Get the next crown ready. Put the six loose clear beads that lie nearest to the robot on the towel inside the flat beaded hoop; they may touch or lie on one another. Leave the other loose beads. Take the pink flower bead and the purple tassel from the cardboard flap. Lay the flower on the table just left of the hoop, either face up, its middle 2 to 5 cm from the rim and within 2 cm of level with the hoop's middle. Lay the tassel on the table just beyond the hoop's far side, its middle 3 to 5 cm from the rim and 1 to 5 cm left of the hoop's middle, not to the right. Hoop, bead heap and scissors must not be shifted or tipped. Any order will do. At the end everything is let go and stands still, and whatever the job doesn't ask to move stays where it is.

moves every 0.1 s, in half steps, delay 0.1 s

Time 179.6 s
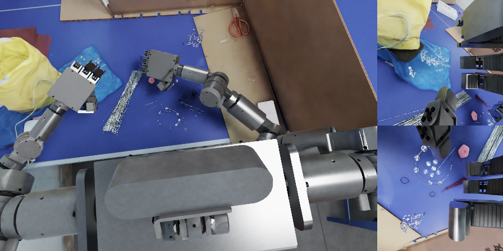C580 R471713344509596526569513429035e568685270 L412689320484597520514483597022e338658215

R526496503500506500500
R528496501500506500500
R526494501500506500500
R526496501500506500500e517510490
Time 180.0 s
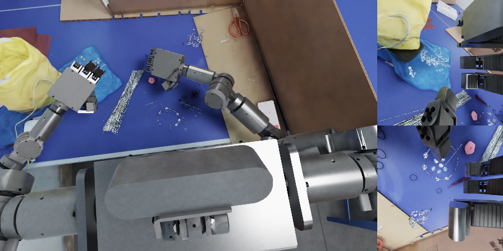C580 R477711344510596526566513426035e569687266 L412689320484597520514483597022e338658215

R526494501500506500500e519510492
R526496503502506498500
R526496503500506500500
R526496501500506500500
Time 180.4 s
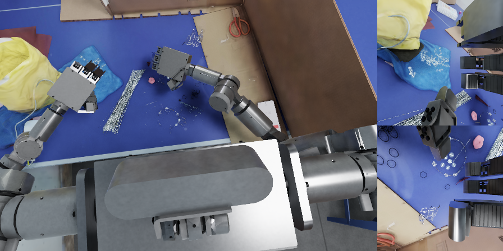C580 R483710345511596526562513423035e572688264 L412689320484597520514483597022e338658215

R526494501500506500500
R528496501498506500500
R528496501500506500500
R526496501
